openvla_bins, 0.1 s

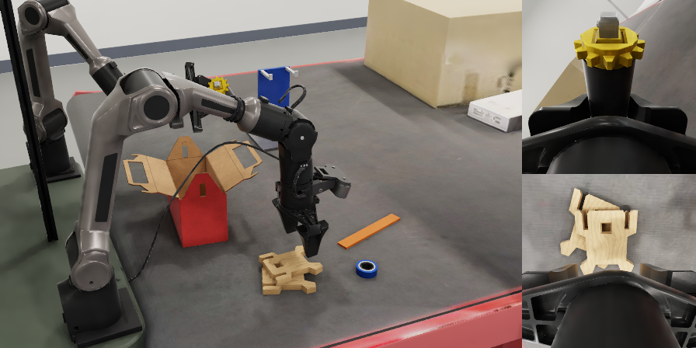R 73 118 1111, 3 88 48, -39 -44 81, 78. L -86 -181 1396, 95 -8 29, 14 97 -20, 38. Camera 692, 0 -88 -47

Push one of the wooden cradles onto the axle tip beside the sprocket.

128 127 128 128 128 128 233 128 128 128 128 128 128 73
